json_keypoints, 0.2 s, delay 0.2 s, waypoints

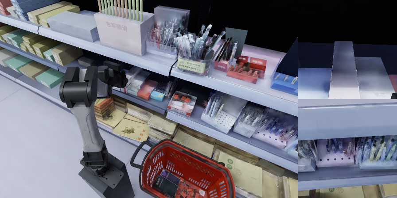R 341 -313 811, 76 -3 -65, -2 -100 2, 73. L 440 512 664, 97 8 -25, 8 -100 1, 34. Camera -102 -9 1287, 57 37 -73, 53 -85 -1
{"right": {"points": [249.3, -309.6, 888.8, 341.9, -266.2, 810.5, 339.8, -359.5, 812.0]}, "left": {"points": [323.8, 502.6, 693.6, 442.0, 485.3, 664.3, 437.5, 538.8, 663.7]}}

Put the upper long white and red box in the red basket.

{"right": {"points": [249.3, -309.7, 888.6, 341.8, -266.3, 810.1, 339.7, -359.7, 811.7]}, "left": {"points": [321.9, 505.4, 704.0, 440.3, 492.4, 677.9, 437.2, 535.5, 678.0]}}
